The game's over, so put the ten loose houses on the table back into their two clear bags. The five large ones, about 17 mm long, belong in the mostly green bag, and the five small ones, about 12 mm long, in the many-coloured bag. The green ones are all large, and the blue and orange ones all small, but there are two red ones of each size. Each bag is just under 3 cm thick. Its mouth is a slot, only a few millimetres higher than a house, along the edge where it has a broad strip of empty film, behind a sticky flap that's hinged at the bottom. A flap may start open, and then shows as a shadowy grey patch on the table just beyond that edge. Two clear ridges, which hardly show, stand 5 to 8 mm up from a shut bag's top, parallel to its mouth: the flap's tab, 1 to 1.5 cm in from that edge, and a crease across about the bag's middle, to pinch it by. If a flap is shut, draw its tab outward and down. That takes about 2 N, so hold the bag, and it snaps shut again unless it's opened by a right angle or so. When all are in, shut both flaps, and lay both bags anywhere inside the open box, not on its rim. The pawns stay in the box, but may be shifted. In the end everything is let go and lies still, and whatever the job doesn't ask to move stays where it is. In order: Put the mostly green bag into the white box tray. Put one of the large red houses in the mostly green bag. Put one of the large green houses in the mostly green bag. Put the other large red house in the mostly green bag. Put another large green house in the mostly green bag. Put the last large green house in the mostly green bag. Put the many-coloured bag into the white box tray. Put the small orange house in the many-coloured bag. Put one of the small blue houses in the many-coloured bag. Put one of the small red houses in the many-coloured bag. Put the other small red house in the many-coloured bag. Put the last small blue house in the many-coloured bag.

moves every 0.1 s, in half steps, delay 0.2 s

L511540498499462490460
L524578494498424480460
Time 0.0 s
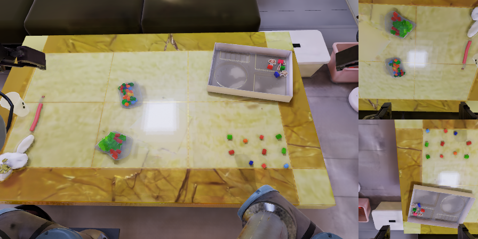C560 R593607344502588548400501502087 L409605349499587549400499499087

L535616491498388470460
L542640490498364464490
L545652487501350462460
L549662486500340460465
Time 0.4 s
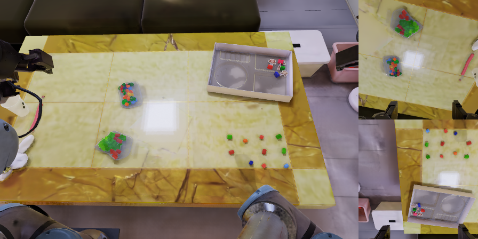C560 R593607344502588548400501502087 L412616348490589545408509462053

L551672485500330457477
L555682484498322456477
L558690484499314453489
L561696481499308453500
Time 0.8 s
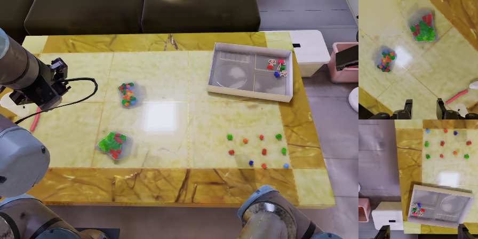C560 R593607344502588548400501502087 L416630347481591538436518425024

L562702480497302452500
L565706480497298452500
L565708480496296450500
L565708480496296450500
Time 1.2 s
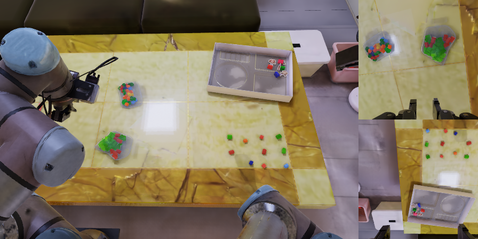C560 R593607344502588548400501502087 L422648346477594524495523403023

L562702480495302451500
L559696480496310453500
L554684482496322456500
L549672483495336459500
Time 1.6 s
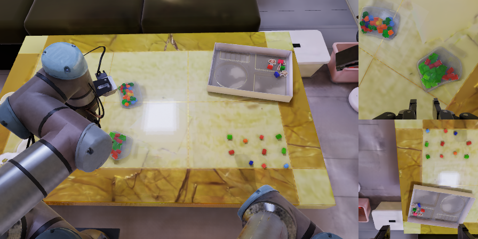C560 R593607344502588548400501502087 L429670344484598508564516425023

L535626488496380469500
L522582491497422479500
L512546495498458489500
L506522498499480496500
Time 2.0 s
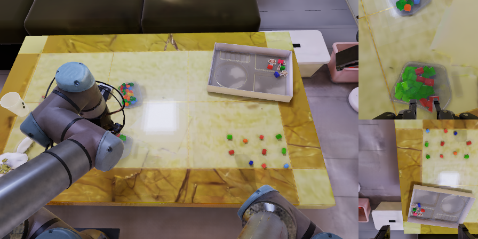C560 R593607344502588548400501502087 L434688343498600501597502477023

L504510499499490499500
L501504499
hold
hold
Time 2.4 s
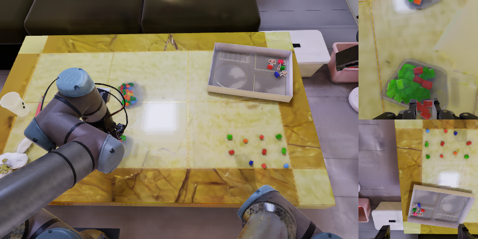C560 R593607344502588548400501502087 L435691342500600500599500486023

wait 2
L497520500
L496540498500504500500
L495558497
L492570497500506500500
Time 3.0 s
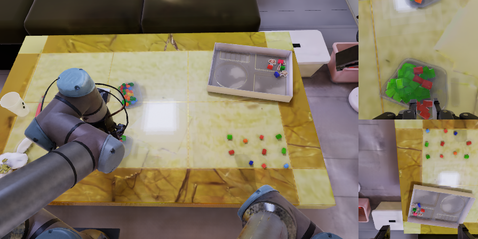C560 R593607344502588548400501502087 L435693342500600500599500486023

L495568497
L495562497
L496550498
L499538499
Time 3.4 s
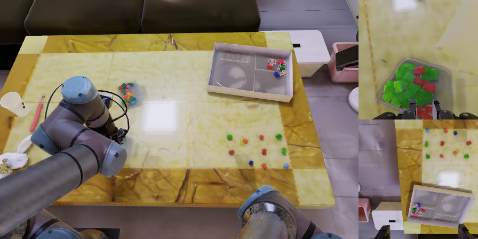C560 R593607344502588548400501502087 L434700342500600500599500484023

L499524499
L500514500
L500508500501500499476
L500504500500500500476
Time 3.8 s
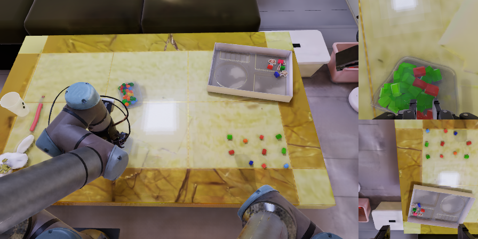C560 R593607344502588548400501502087 L434704342500600500599500484023

L500502500500500500476
hold
L500500500500500500490
hold
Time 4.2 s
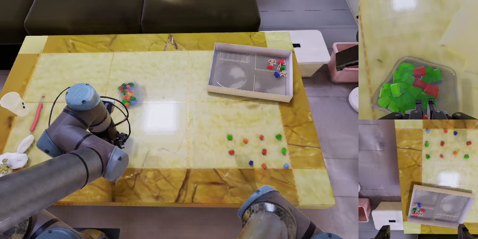C560 R593607344502588548400501502087 L434705342500600500599500484004

hold
R472548498492496499460 L501478501
R444598494485490498460 L503454500
R418644492476486497460 L532440506501494483496
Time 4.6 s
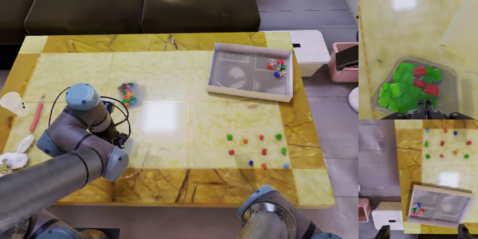C560 R593607344502588548400501502087 L434705341500600500599500484004

R400674490472482495490 L563432511502488466496
R393690488469482495460 L598434515502482448496
R387698487469480495469 L625438518503478434496
R386700486468480497481 L643442520503474425496
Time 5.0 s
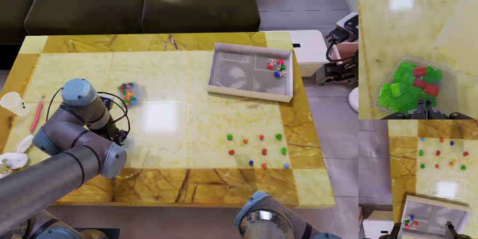C560 R581627344500593537400502494047 L440698342511599500599489488004

R385702484468480497481 L653446522504474419496
R385702484468480497491 L657456521504472417496
R383702483468480497500 L659460520502472415496
R383702483466480495500 L660468521504472414496
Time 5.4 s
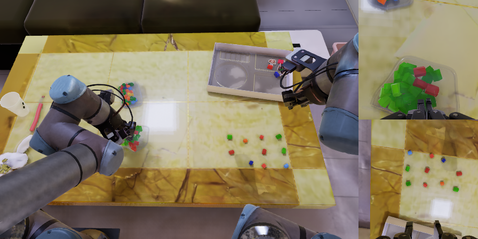C560 R569648342499597526401502487028 L456692345538592504592462497004

R383702483468480494500 L660472518503472412496
R383702483468480494500 L662478517503472412496
R383702483468480494500 L662480514503474412496
R389682483473484497500 L624484508501480432496
